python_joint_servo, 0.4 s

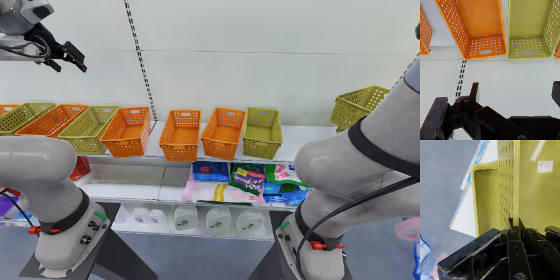R joints -17 -4 -32 -123 7 120 8, 366 -753 269, 11 10 -99, 86 49 15, 4. L joints 4 -63 6 -160 1 126 8, 349 425 395, 49 -1 -87, 0 100 -1, 88. Camera -227 -74 622, 74 4 -68, 5 -100 0
right.servo_j([-0.289, -0.075, -0.562, -2.145, 0.126, 2.090, 0.141])
right.gripper.move(0.004)
left.servo_j([0.066, -1.104, 0.109, -2.785, 0.015, 2.199, 0.132])
left.gripper.move(0.088)

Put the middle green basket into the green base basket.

right.servo_j([-0.338, 0.112, -0.596, -1.970, 0.227, 2.051, 0.019])
right.gripper.move(0.000)
